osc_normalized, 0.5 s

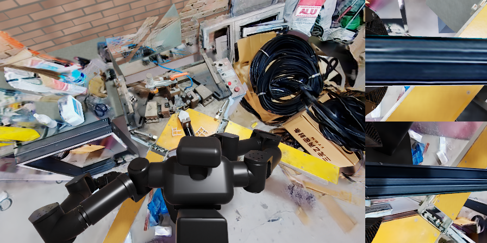R 113 14 110, -13 50 -86, 96 27 1, 105. L -24 466 43, 5 -19 -98, -96 -28 1, 68. Camera -26 49 1241, 31 1 -95, -1 -100 -1

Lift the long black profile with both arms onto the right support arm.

[-0.015, 0.006, -0.003, -0.009, 0.012, 0.012, -1.00, 0.004, -0.003, -0.003, -0.002, -0.001, -0.006, 0.46]
